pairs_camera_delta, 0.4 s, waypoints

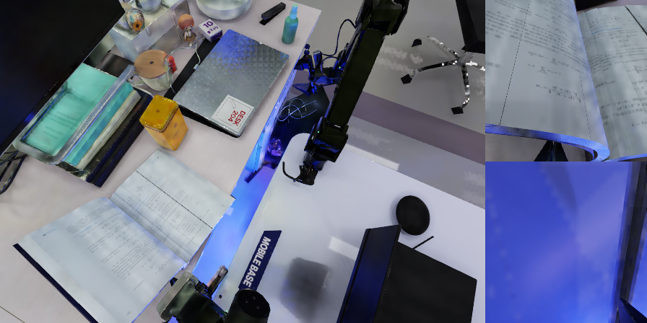R 191 -322 884, -83 -17 53, 39 49 77, 87. L -144 251 486, -76 -35 55, 61 -67 42, 0. Camera 823, 0 -35 -94

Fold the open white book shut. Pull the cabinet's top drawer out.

R: position x=+64 y=+31 z=-1 rotation rx=-4.9 ry=+10.2 rz=-2.8 | L: position x=+0 y=-33 z=-29 rotation rx=+0.7 ry=+3.8 rz=+0.8 grip=+1
